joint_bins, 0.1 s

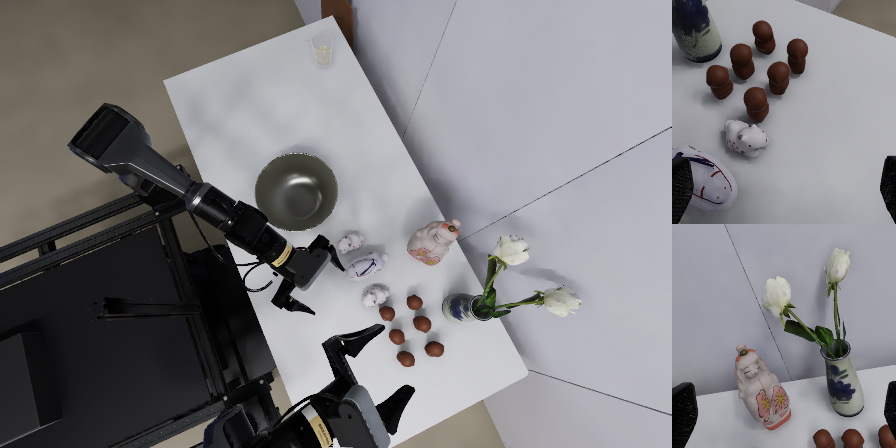R joints 5 52 -55 2 26 13, 322 -267 399, 93 14 -35, 4 -96 -28, 99. L joints -56 102 -74 -12 16 14, 275 -117 222, 39 -65 -65, -86 -51 0, 98. Camera 279 -163 953, 10 21 -97, 91 -41 0

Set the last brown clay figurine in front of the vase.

129 127 129 119 127 137 255 128 128 128 127 128 129 255
